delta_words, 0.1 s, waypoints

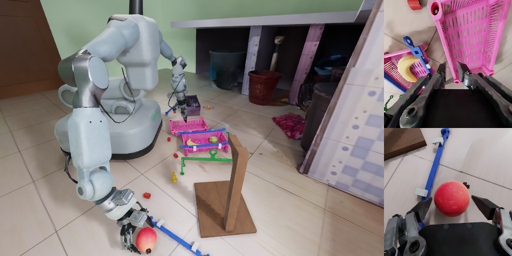R -171 679 335, 47 87 -14, -26 -1 -96, 96. L -46 582 1138, 17 98 6, 6 -7 100, 25. Camera 712, 0 49 87, 100 0 0

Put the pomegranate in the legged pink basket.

R right 1 tipaway 0 close 40 L left 21 up 1 away 61 tipaway 3 ccw 4 close 1
